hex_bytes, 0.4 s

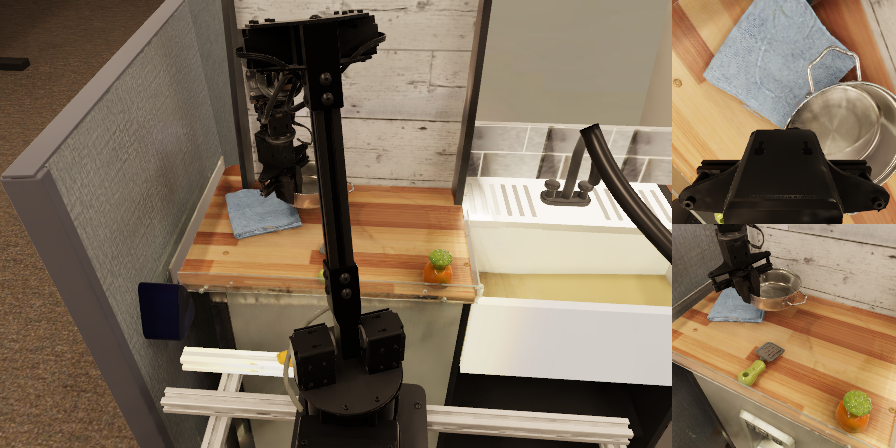R -72 461 657, 3 100 5, 57 -6 82, 5. Camera 523, -1 62 78, 100 1 0

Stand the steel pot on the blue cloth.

95A68485279E828557FFF
